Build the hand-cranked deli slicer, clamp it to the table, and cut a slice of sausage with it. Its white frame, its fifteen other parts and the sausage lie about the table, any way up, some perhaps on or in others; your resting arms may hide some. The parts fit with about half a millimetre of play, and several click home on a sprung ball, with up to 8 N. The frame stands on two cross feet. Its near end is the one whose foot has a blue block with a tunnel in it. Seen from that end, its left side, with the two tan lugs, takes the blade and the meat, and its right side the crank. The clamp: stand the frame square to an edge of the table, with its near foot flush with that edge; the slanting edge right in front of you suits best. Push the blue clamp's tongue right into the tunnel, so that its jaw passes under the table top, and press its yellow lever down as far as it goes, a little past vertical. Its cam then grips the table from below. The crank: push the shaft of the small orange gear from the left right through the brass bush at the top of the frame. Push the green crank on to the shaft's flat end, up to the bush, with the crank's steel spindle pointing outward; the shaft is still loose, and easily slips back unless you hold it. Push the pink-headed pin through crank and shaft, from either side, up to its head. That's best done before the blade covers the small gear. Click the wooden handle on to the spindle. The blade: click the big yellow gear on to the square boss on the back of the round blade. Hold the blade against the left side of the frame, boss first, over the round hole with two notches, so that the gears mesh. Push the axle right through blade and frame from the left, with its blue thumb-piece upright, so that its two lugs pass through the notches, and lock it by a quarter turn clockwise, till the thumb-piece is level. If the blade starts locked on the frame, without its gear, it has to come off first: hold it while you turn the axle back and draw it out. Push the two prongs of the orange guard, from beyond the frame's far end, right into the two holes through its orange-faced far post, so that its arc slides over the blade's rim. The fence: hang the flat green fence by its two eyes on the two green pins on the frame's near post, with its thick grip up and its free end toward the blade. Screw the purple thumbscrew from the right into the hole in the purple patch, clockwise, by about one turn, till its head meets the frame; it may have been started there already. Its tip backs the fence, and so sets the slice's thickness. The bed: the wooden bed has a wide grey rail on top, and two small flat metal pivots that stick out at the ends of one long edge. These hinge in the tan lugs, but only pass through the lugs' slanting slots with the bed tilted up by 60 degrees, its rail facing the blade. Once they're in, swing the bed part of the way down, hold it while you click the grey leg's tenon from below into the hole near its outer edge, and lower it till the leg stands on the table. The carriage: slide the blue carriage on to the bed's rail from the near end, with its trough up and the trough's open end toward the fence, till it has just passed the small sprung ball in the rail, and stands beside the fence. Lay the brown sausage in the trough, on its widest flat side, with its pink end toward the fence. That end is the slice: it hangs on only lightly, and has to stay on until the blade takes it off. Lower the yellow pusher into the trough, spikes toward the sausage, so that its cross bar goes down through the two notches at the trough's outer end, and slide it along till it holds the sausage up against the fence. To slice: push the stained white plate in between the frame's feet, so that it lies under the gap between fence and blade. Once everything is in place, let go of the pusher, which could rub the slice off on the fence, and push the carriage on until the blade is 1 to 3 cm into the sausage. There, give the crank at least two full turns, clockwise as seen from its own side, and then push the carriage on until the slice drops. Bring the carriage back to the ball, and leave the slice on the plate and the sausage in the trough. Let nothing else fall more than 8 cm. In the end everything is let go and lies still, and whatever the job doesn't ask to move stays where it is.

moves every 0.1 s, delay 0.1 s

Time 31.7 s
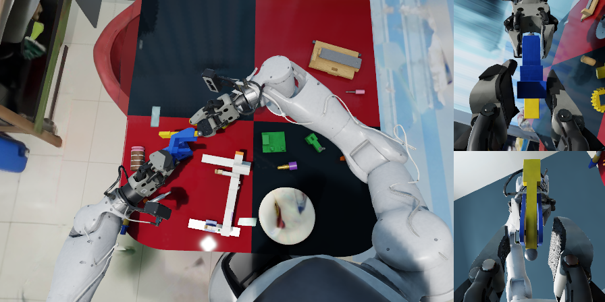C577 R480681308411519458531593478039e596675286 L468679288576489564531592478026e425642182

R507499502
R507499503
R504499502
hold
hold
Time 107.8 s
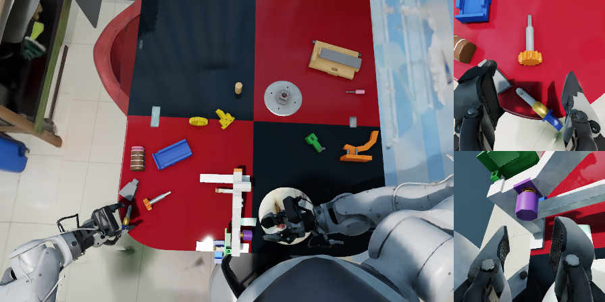C577 R526717240403517482492546589040e644651262 L428717252563563545546517413059e419626169

R501501497517503505500
R502501500517503505500
R503500502517503505500
R503500504517503505500
R503500504516503505505
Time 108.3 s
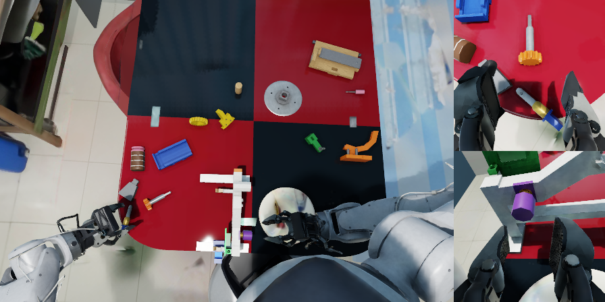C577 R527716241401512492494513599040e645654258 L428717252563563545546517413059e419626169

R502501504516503505505
R498502499517503505500
R494503495517504506500
R493502493512503505500
R493503493507502503500
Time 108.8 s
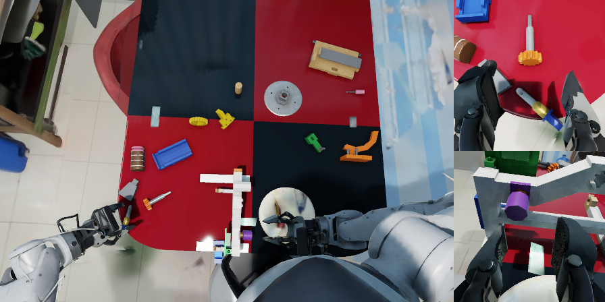C577 R526717240400504499498484599045e645658252 L428717252563563545546517413059e419626169

R494501495505502502500
R495501496505502502500
R495501495505501502500
R495501495504501502500
R495501496504501502500
